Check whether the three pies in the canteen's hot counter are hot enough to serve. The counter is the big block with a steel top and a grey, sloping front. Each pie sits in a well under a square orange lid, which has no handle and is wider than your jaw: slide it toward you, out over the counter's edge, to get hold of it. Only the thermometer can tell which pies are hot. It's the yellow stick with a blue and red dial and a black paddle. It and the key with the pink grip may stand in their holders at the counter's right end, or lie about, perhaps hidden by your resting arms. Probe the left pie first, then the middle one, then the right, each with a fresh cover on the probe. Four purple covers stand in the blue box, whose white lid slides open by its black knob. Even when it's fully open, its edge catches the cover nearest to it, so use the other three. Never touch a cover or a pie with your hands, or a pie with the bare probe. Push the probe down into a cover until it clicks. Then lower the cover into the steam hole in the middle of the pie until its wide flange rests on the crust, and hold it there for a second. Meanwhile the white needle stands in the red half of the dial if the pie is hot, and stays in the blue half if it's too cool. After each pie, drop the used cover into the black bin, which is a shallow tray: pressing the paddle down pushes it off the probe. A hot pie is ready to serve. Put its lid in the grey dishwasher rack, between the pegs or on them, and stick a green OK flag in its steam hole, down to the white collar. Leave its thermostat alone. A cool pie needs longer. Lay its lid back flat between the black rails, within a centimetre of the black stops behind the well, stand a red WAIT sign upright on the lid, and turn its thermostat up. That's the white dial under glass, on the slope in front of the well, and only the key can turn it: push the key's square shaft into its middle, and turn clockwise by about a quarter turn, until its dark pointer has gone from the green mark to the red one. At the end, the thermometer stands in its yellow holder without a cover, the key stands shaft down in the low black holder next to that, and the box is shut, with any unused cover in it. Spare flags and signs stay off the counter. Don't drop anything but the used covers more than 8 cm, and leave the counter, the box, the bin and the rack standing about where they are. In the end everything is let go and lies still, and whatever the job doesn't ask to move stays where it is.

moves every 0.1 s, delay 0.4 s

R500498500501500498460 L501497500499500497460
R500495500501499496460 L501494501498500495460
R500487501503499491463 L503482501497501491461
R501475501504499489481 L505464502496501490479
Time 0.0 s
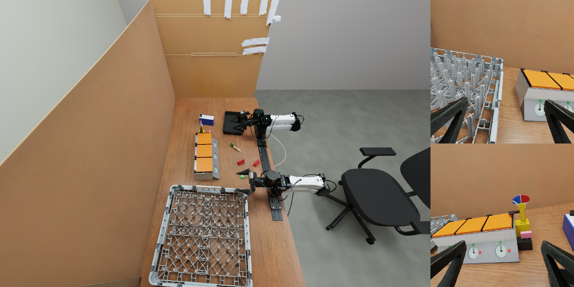C552 R531715460401504485486521597093 L531717346400506506505485599093

R501465500505498487491 L506454502495502488489
R500464500506498486500 L506453502495502487500
R499463501507498486500 L505454501494502486500
R499464501508498486500 L504454502494502485500
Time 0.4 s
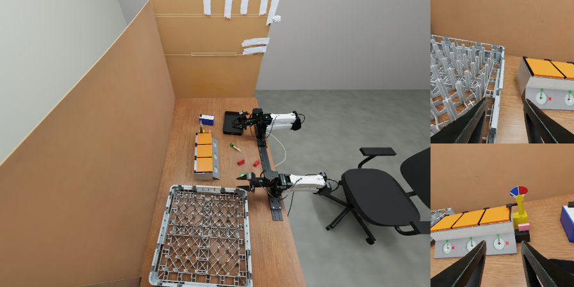C552 R531716461403518486489521597035 L532719347403524507503486599035

R499464501508498485500 L503454501494502485500
R498463502508498485500 L503454501495501486500
R497463503508498485500 L503456501495501486500
R496464502508498486500 L502456501495501486500
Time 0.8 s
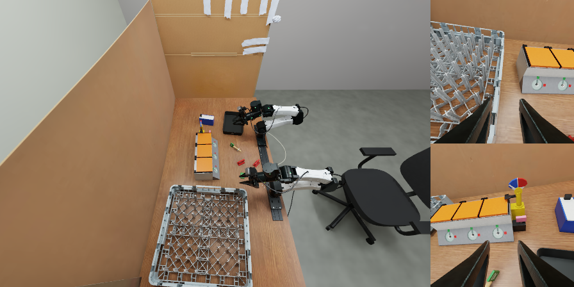C552 R532709461410541486492517598034 L535711348413549508503489599034

R496465502508498486500 L501457500495501486500
R496466502508498486500 L501458500495501486500
R496466503508498485500 L501460501496501487500
R495466503508498485500 L500462501496501488500
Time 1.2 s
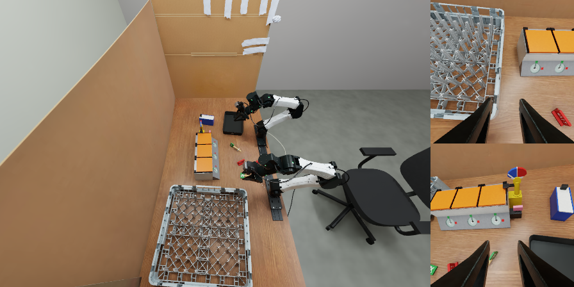C552 R533700462423563488494513599034 L539701349430571506503494600034

R494471502507498490500 L498470501497500494500
R493477501505499494500 L496476500499500500500
R496483501504499496500 L499482499499499501500
R497482501504499497500 L499484499499499501500
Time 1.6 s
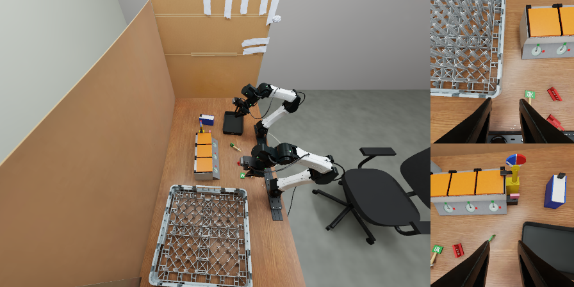C552 R535692462441581491495507600034 L541692349452588503504498600034

R497486501503499499500 L498486500
R496488501503499498500 L498488500500499503500
R498488501503499497500 L499489500500499504500
R497489500502498499500 L498490499500499504500
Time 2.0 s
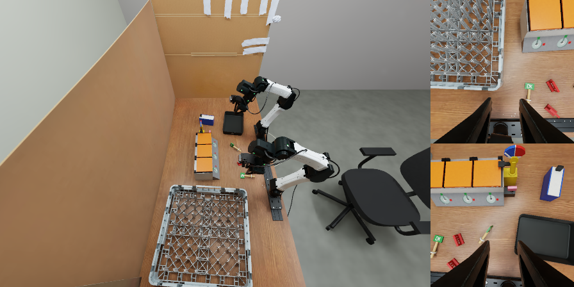C552 R534688463451587494495504600034 L541688349457590502504499600034

R496491500 L498490499500500504500
R498493500502498502500 L498490499500500504500
R498494500 L498490499500500504500
R498494500 L498490500500500504500
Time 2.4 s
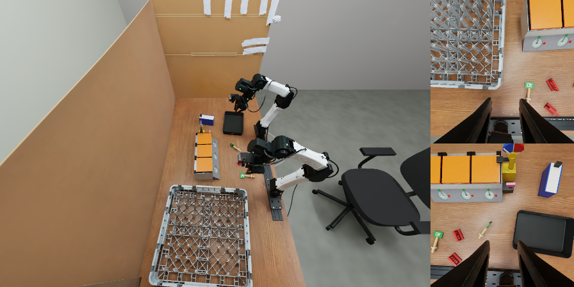C552 R533686463455589496495502600034 L541688349457590502504500600034

R498494499 L499490500500500504500
R498494499 L499492499500499503500
R498494499 L499492499
R497494500 L499492499500500503500
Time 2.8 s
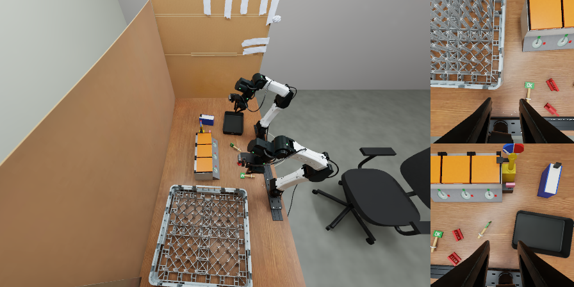C552 R533686463455589496495502600034 L540688349457590502504500600034

R497494500 L499493499
R498496500 L499494499
R499497500 L499494500
R499497500 L499494500
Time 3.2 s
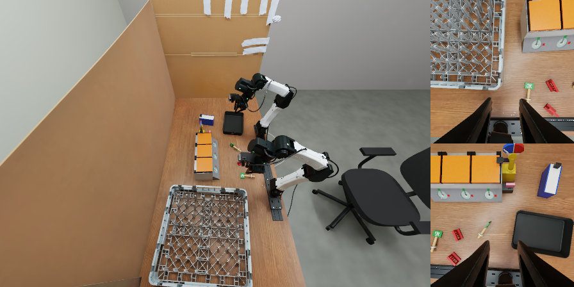C552 R533685463455589496494501600034 L540687349456590502504499600034

R499497500 L499494499
R499497500 L499494499
R499497500 L499494499
R499497500 L499494500
R499498499 L499494500
L499494500
L499494499
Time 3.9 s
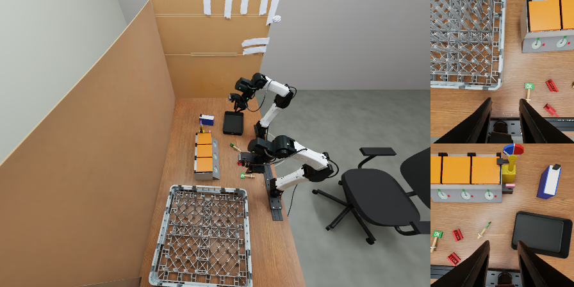C552 R533685463454589497494501600034 L540687349456590502504499600034

L499494499
L499494499
L499494500
L499494500
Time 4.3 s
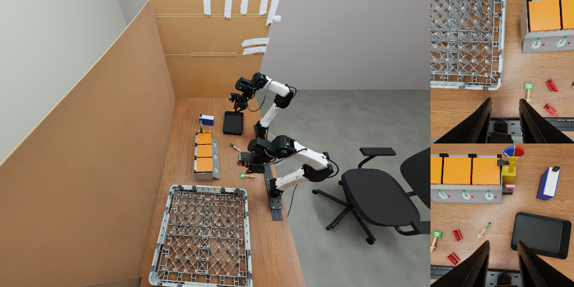C552 R533684463454589497493500600034 L540687349456590502504499600034

L499494500
L499494499
R495507499500500499500 L493502502500500500526
R489514497500500498500 L488511506500500498526
R479520493 L476517511500499498513
R474527491500501496500 L470522515
R480524494500501495500 L477519511499498498500
R480524494500502495500 L478519511499497498500
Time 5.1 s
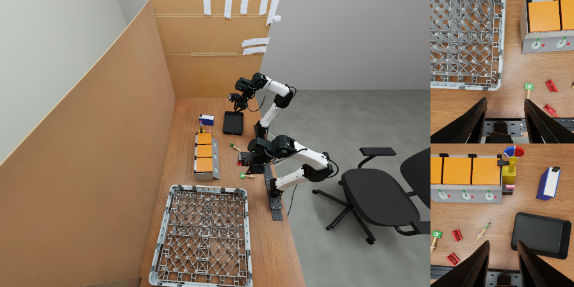C552 R531684462453588497493500600034 L538687350455589502504499600059

R475524493500502497500 L474519512499497499500
R470528491500502497500 L468523515499497498500
R482524494500502496500 L480520509499497497500
R481519494500502497500 L479514510500497499500
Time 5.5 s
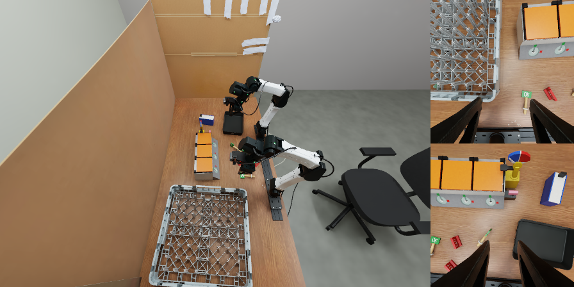C552 R523690460455589496492500600034 L529692354456590503505499600059

R475514493499502500500 L473509512500497501500
R466515490499502501500 L463509517501498502500
R475510493 L472504512500498502500
R475509493 L473503512501498503500
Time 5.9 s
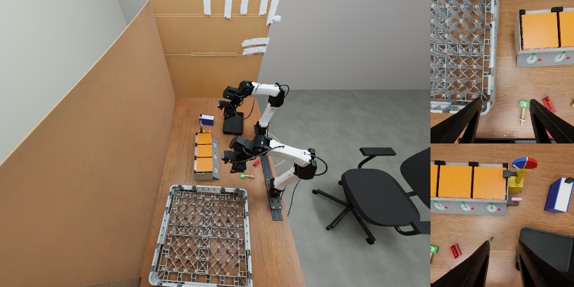C552 R515695457455589497492500600034 L520697359456590502503499600059

R471510492499503502500 L469505514501497503500
R465516490 L462510518500497502500
R476515493 L474509513
R476514494 L474508512
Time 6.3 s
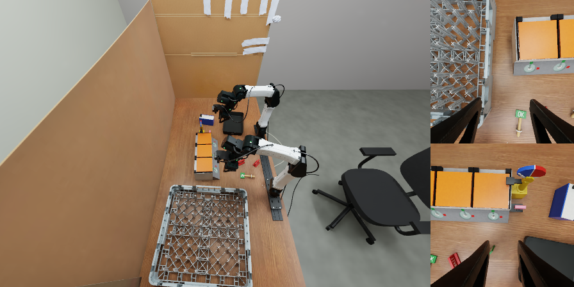C552 R506700454456590497492500600034 L511702363457590502502499600059

R472512492499502501500 L469506514501498503500
R465516490 L462510517501498503500
R476515493 L474510513
R476515493 L474509513
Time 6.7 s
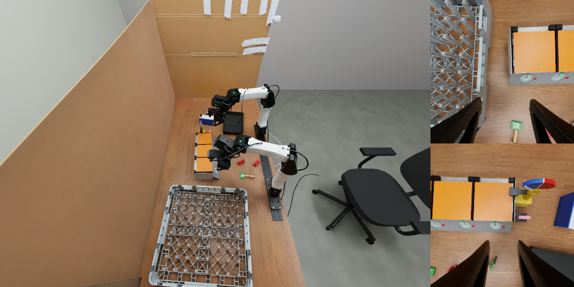C552 R497705451456590497493500600034 L502706367458591501501499600059

R471512492499502500500 L469507515500498503500
R465516490 L461511519500498503500
R475516493 L473511513
R475517493 L473511513500498501500
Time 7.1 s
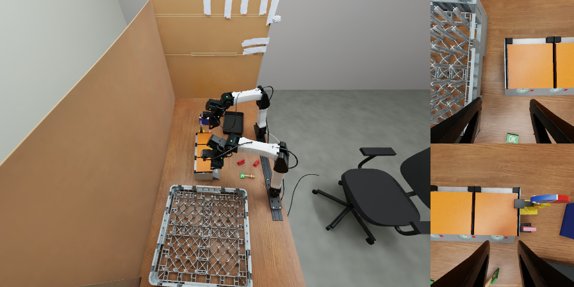C552 R488710448457590497493500600034 L492711371458591501500499600059

R470514491 L470509515500497501500
R464517489 L465513518
R467524490500502499500 L466520518
R471524491500502498500 L469519516
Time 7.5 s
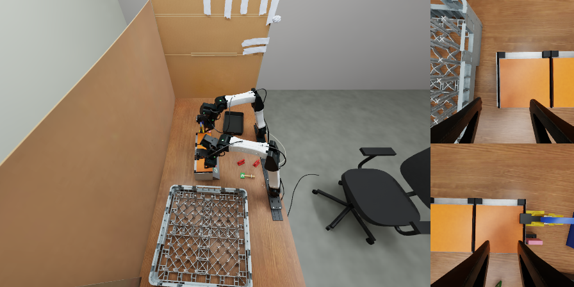C552 R479715445458591497493500600034 L483716376458591501499499600059

R475520493 L472515514499498500500
R482515495 L478510512
R489516497500502498500 L483510509
R493517498 L488511507
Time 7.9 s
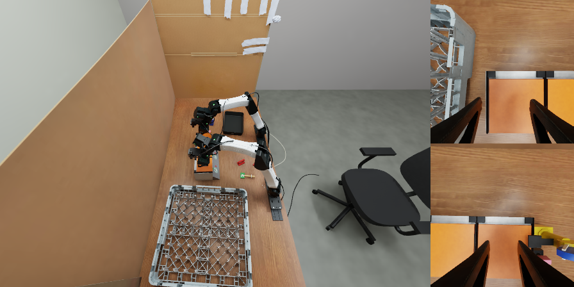C552 R468722442457590497493500600034 L471722381458591500498499600059

R495518499 L491511506
R496516499 L491510505
R495515499 L491509506
R496516499 L492508506
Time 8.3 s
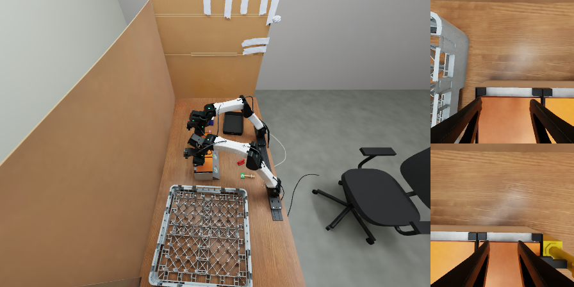C552 R463726440458591497494500600034 L465726384458591500497499600059

R498515500 L493505505
R500515501 L496506503
R500515501500501499500 L498507502
R501515501 L500508502
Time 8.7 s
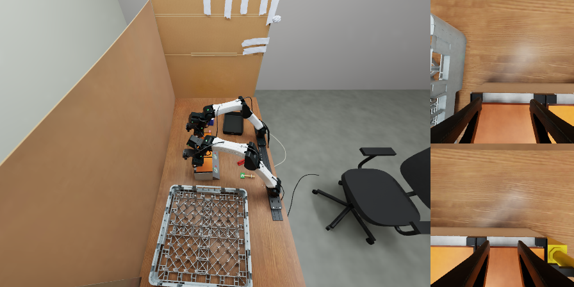C552 R461728440457590497494500600034 L464729384458591499497499600059

R504515502 L504509500
R504511502 L503504501
R503509501 L502502501
R503510502 L502501501
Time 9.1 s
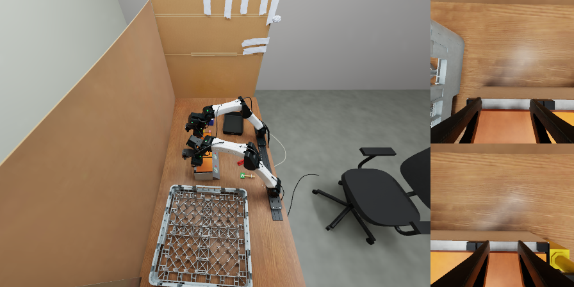C552 R460729439456590497494501600034 L463730385457590500497499600059

R503510501 L502501501
R503510501 L502501501
R503510502
R503510502 L502501501
R503510502
R503510501 L501498500
R503510501 L500497500
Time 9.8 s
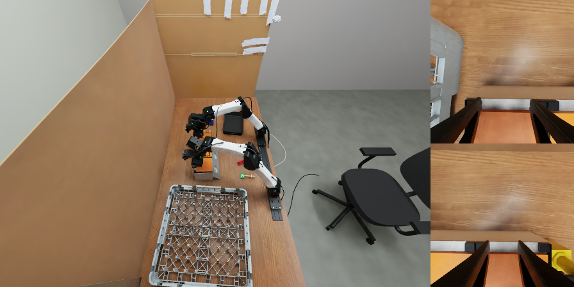C552 R460729439457590497494500600034 L463732385458591500497499600059

R503508502 L500497500
R502506501 L499496500
R502506501 L500496500
R502506501 L500496500
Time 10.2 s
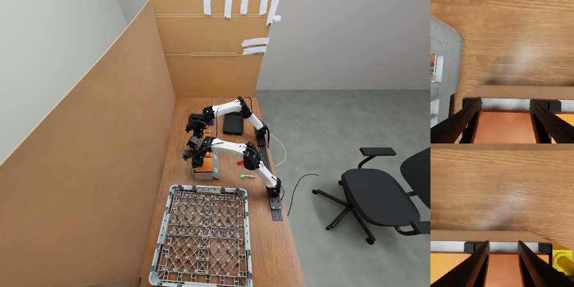C552 R460730439457590497494500600034 L463733385458591499497500600059

R502506501 L500496500
R502506501 L500496500
R502506501 L500496500
R502506501 L500496500
R502505501 L500496500
R501503501 L500496500
L500496500
L500496500
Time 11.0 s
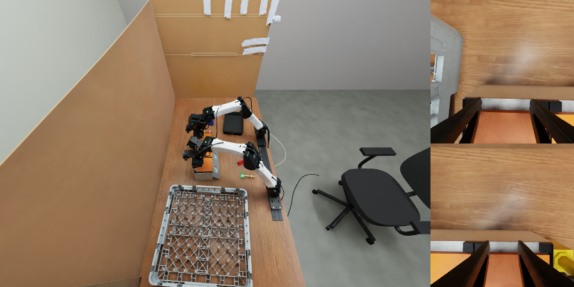C552 R461731439458591497494500600034 L463733385458591499496500600059

L500496500
L500496500
R502510501500501499500 L500496500
R505521501500501497500 L500496500
R506523501500501497500 L502507501501499500500
R503517500 L504518501501499498500
R502510500 L505519501
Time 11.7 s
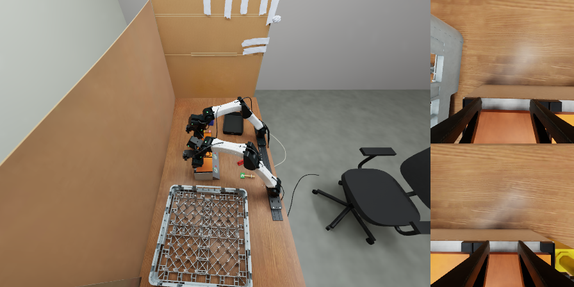C552 R461733440458591497495500600034 L463733385458591499496500600059

R506510501501500497500 L503512501
R506510501501500496500 L503509501
R506510501501499496500 L503508501
R513512500501499495500 L503508501
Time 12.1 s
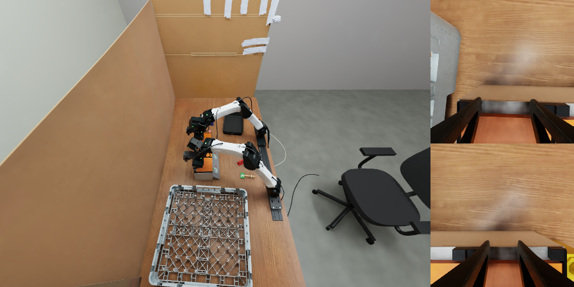C552 R461737440457590497496501600034 L464737385459591498495500600059

R520515499501499493500 L503508501
R525515499501499493500 L511511503500501496500
R528515500501498493500 L518514506501502494500
R527515500501498493500 L523514506501502494500
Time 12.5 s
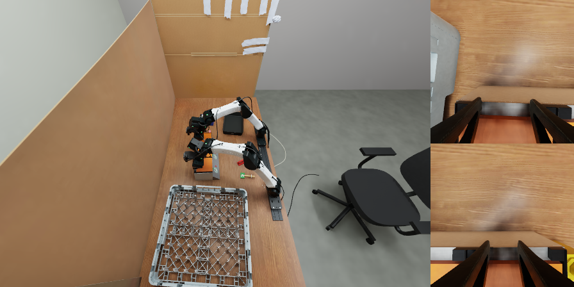C552 R461737440457590497496501600034 L464737385457590498495500600059

R525515499501498493500 L524514505501502494500
R520515499501498493520 L523513504501502494500
R516515499501498493520 L521513504501502494500
R517515497500498493509 L516513503501502494521
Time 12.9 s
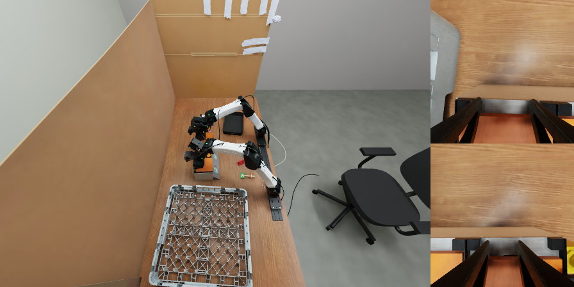C552 R465737440457590498496501600034 L466737385457590498495500600059

R520516496499498493500 L512513504500502494521
R523516496499498493500 L513513504501502495510
R524516496499497492500 L515513504501502495500
R521516496500497492500 L518514504500502494500
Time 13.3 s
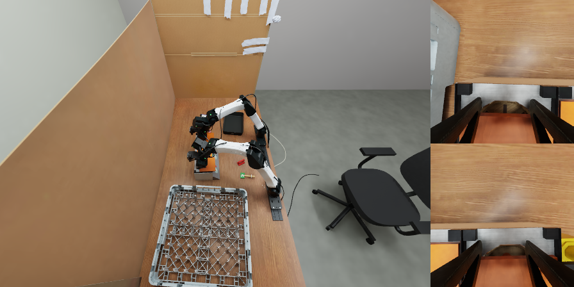C552 R467737441457590500497499600053 L470737385458591498495500600069

R518515496500497493500 L519513505500502494500
R504505499500498496500 L516513504500502494500
R493496502500498498500 L513513504501502495500
R488493502 L510513503501502495500
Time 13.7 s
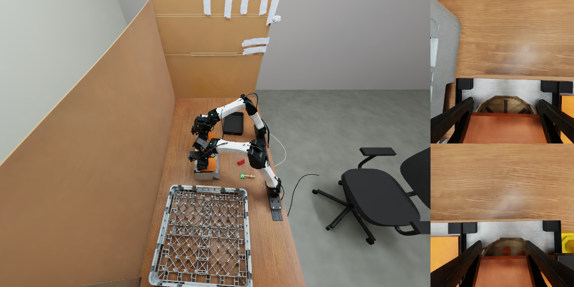C552 R469737441457590499498500600053 L472737385457590498495500600079

R487478502500498501500 L496503498500501497500
R491463501 L482492494499499500500
R492444505499499504494 L481480500
R492434508499500506494 L484475506501500502500
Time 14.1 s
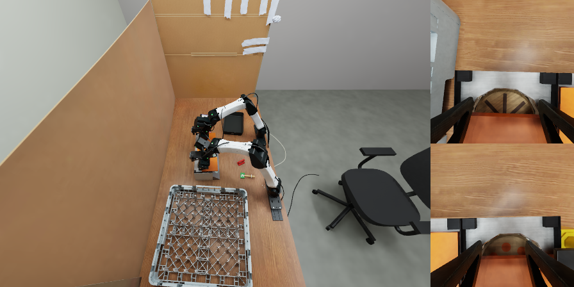C552 R469737441459591500497499600053 L473737386457590498495500600079

R493438512499501506500 L489481511500500504481
R493445514499501506500 L488487516500500506481
R494452515499501505500 L489493520500500506490
R495471512500501503500 L489496517500500504500
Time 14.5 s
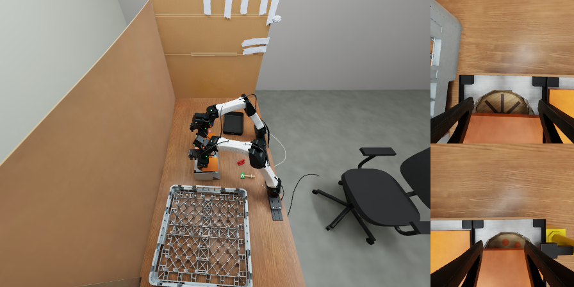C552 R469723441459591500497499600048 L471730387457590499496499600079

R495477516500501503500 L487495522500499506500
R496479523500502503500 L485494529500499509500
R496473530500503504500 L485492537501499511500
R497478523500502503500 L489496528500499508500
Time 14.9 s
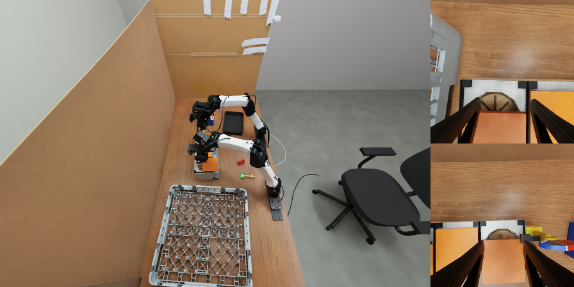C552 R468706444454589500499500600048 L469724392451587500497498600061

R499484527500501504500 L488500525500498507500
R501490533501500505500 L485504525499497507500
R505489542501501505500 L483505530499497508500
R509487545500501507500 L489515526498498506500
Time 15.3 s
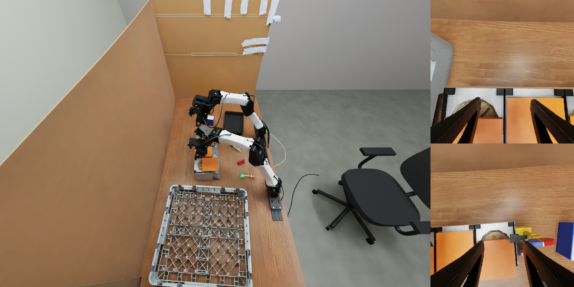C552 R467699451451587502504500600048 L467720402442582502498497600061

R507487542500500508500 L492523517498498503500
R508496540500499506500 L495530508497498500500
R506498526499498504500 L496531501496498498500
R506503525499498503500 L499534499495499496500
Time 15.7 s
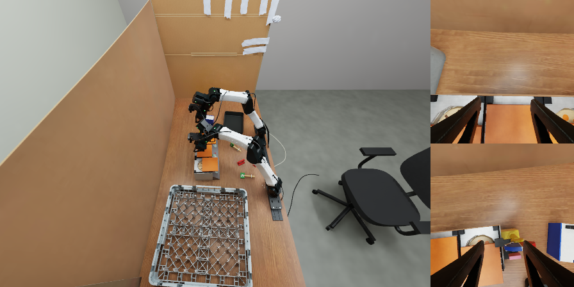C552 R466702463449586506508498600048 L463720412435576501498496600061

R504503526499498505500 L499533500496499497500
R505505534499499506500 L499532500497500497500
R506499526500498504500 L500529499497500496500
R506500525500498504500 L500524499497500496500
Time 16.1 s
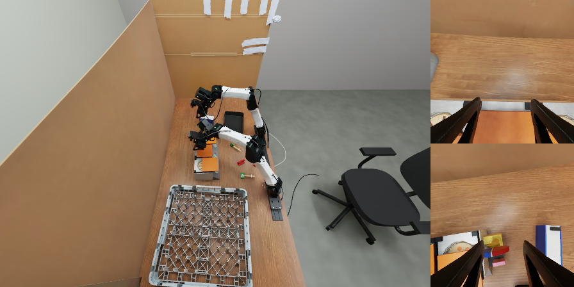C552 R466706475447584508511498599048 L462722414433574500496496600061

R503500526500497506500 L499520500498500497500
R504506533500498506500 L499520500498500497500
R505501525500498504500 L500520500498500497500
R504501523499498504500 L500520499497500497500
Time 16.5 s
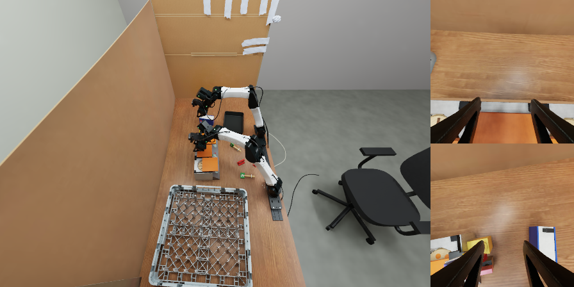C552 R466712485445583509514498599048 L462726414433574500496497600061

R501502524499498505500 L500519499497500497500
R502510531499499504500 L499518500498500497500
R503509526500499503500 L499518500498500497500
R502513525500498503500 L499518500498500497500
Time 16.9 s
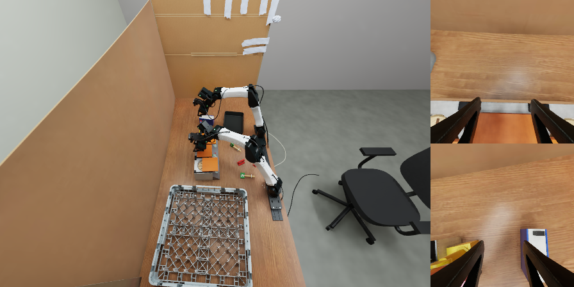C552 R466718494443581510515498599048 L462726414433574500496497600061

R500517526499497502500 L499518500498500497500
R501520530499498502500 L499518500498500497500
R501519524 L499515500498500498500
R502523515498497499500 L499509500
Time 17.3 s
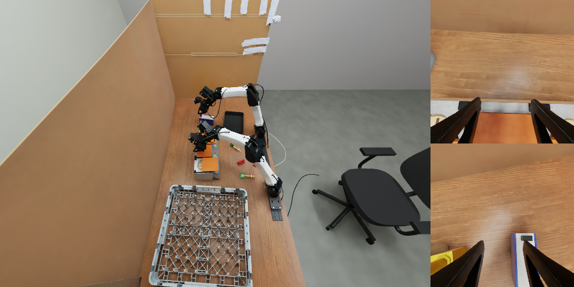C552 R466722504439578513518498598048 L462726414433574500496497600061

R500521509498497500500 L500502499
R500520509498497500500 L500500499
R502519509498498499500
R502516508
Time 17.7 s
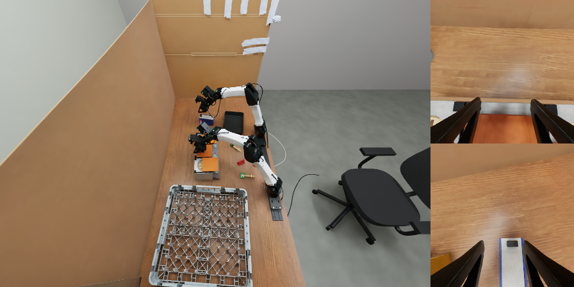C552 R466726513437577514520498598048 L462731414435576498496499600061

R501511505
R501511503499497500500
R501512502499497500500
R502514501499497499500 L499498500
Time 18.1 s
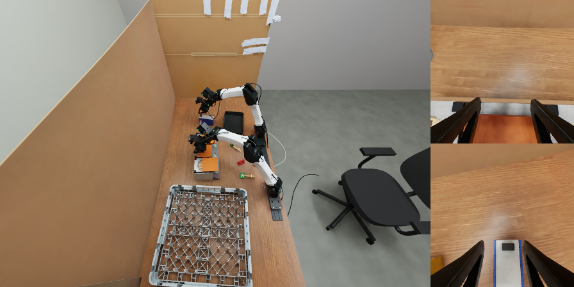C552 R466731515437577514520499598048 L462731414435576498496499600061

R502515501498498499500 L499498500
R501513502 L499498500
R501510502 L500498500
R501507502 L499498500
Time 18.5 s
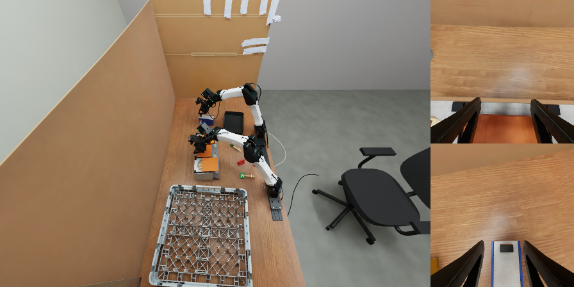C552 R466733515437576514519499598048 L462731414435576498496499600061

R501505502 L499498500
R501505502 L500498500
R501505502
R501504501 L500498500
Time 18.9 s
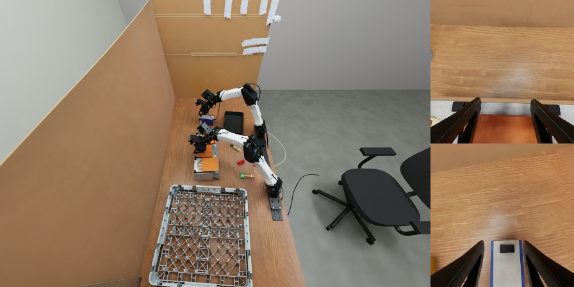C552 R466735515437577513519499598048 L462731414435576498496499600061

R500502500 L500498500
hold
hold
hold
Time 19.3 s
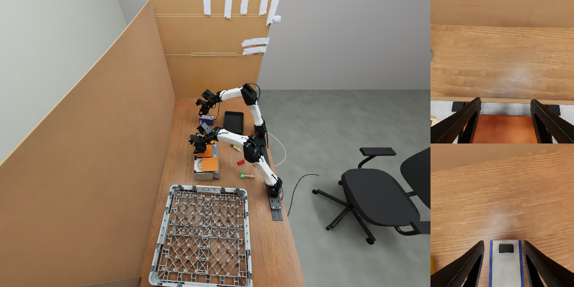C552 R466736516437577512519500598048 L462731414435576498496499600061

hold
hold
hold
hold
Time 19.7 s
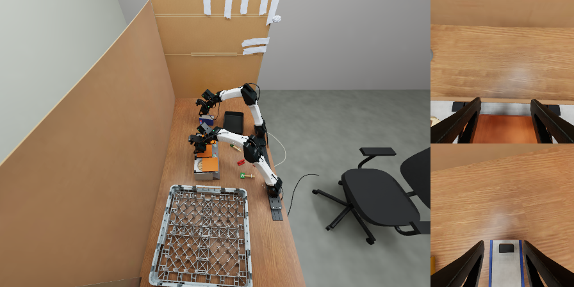C552 R466736516437577511518500598048 L462731413435576498496499600061

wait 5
R500503501 L503513499499500497500
R501506502 L506528499498501495500
R502508502 L507533499498501494500
R503515501501500499500 L506531499498501494500
R503520501 L503526501499501496500
R503521500 L503525501499501496500
R503519499 L505524500499501495500
R503512500 L506524500499501494500
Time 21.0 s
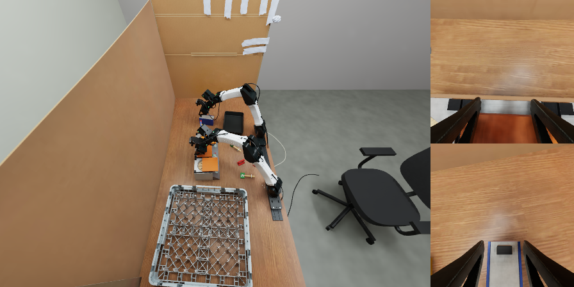C552 R465738517436576512518500598048 L463735413436577497496501600061

R502506500 L506524500499501494500
R502503500500500499470 L514513505501503495500
R502503500500500499470 L522503510502504495500
R502502500500500499486 L528503510502504494500
